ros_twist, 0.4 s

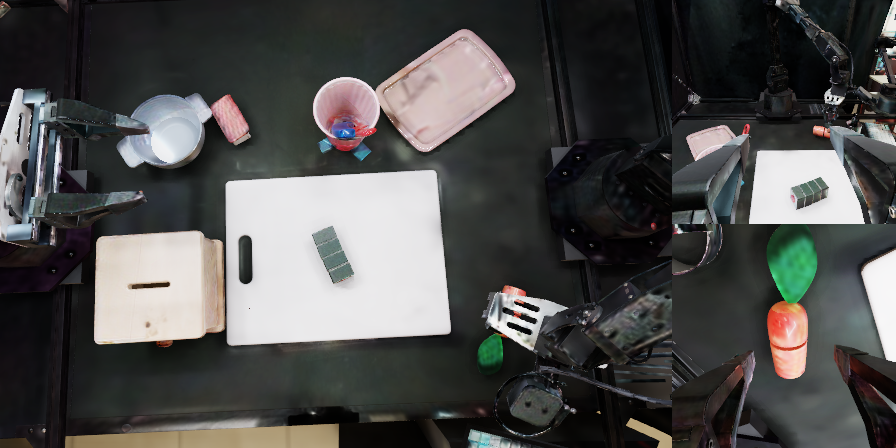R -181 -279 71, 0 0 -100, 40 92 0, 61. L 4 169 313, 1 -100 6, -100 -1 7, 61. Camera -134 -23 712, 17 0 -99, -5 -100 -1

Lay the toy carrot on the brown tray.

right_twist: {linear: {x: 0.000, y: 0.001, z: -0.079}, angular: {x: 0.00, y: 0.00, z: 0.02}}
right_gripper: {position: 0.061}
left_twist: {linear: {x: 0.000, y: 0.000, z: 0.000}, angular: {x: 0.00, y: 0.00, z: 0.00}}
left_gripper: {position: 0.061}
